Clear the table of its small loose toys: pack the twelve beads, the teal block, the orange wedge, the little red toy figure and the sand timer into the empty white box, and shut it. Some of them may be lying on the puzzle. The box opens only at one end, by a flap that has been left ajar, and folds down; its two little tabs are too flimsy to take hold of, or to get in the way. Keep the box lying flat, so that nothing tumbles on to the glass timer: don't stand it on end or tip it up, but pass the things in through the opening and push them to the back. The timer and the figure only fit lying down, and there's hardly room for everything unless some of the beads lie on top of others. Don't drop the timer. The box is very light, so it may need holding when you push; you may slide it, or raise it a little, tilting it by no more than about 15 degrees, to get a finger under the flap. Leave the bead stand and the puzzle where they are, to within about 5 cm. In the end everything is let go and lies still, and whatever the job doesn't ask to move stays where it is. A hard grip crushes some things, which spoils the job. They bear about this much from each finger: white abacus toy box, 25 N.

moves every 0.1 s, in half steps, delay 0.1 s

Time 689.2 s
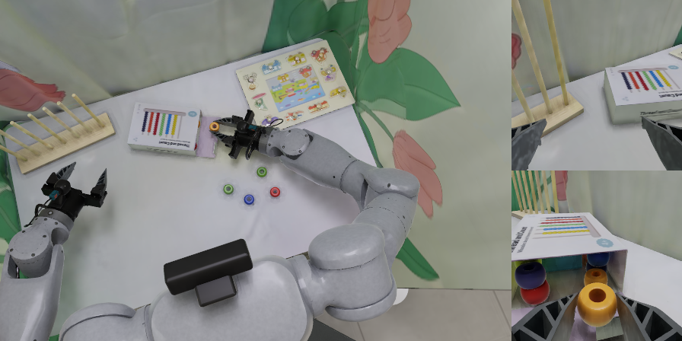C576 R472790356411527536537500593028e573725291 L402764319519547586598500479078e399713188

R435500525
R443502520
R453504515
R473504510501500501514
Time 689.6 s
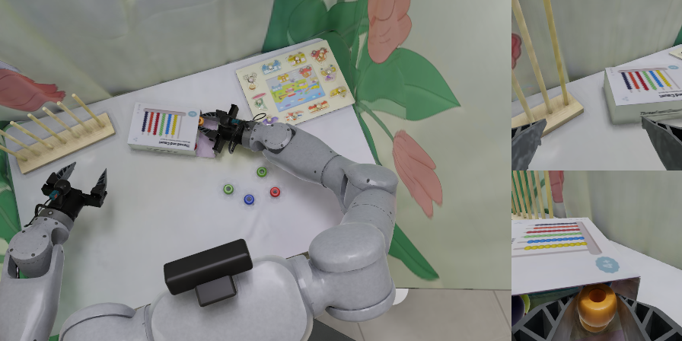C576 R460791361410526536537500593028e563728294 L402764319519547586598500479078e399713188

R486500506501500501509
R496500501
hold
hold
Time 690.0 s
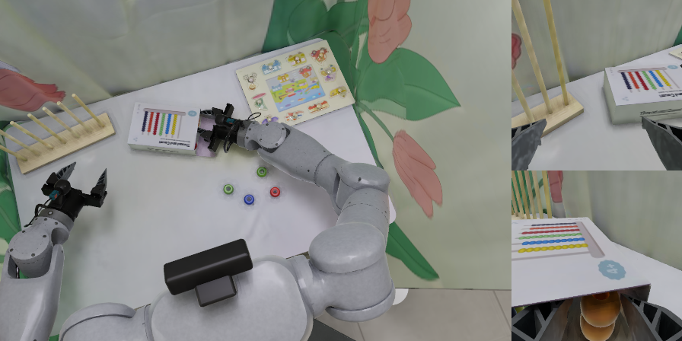C576 R459791362410526536537500593036e562728294 L402764319519547586598500479078e399713188

hold
R517496494
R533496487
R562498478497500494500
R578496471496500490500
R599494458494498480500
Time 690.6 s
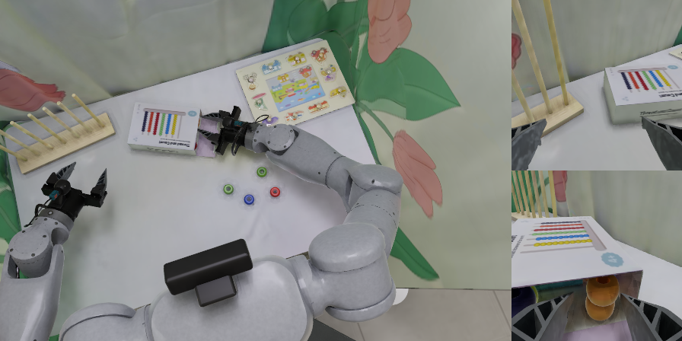C576 R468790357411529535536500593036e572724292 L402764319519547586598500479078e399713188

R608494444490496473500
R606496425494488483506
R599500413499482496506
R598512406499482496500e564456456
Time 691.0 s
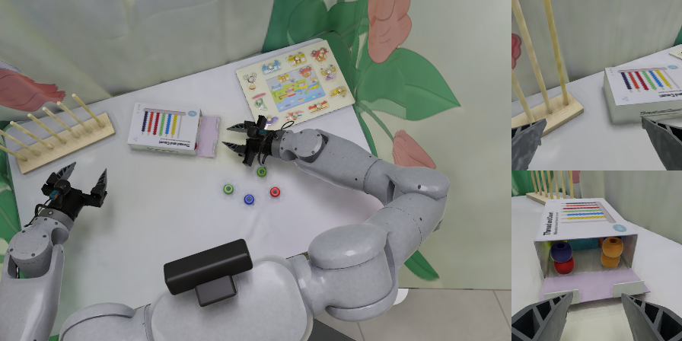C576 R487788343412539527529499596041e589714287 L402764319519547586598500479078e399713188

R595512406499482496500e557456458
R592508406497482497500
R594508407497482497500
R589508411499484496500
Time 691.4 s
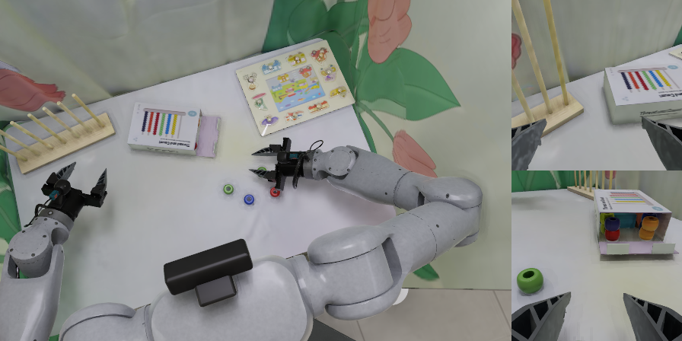C576 R505788325409539514515499599041e599705280 L402764319519547586598500479078e399713188

R585510413499484496500
R562508435499488499500
R544508456497492497500
R523504477
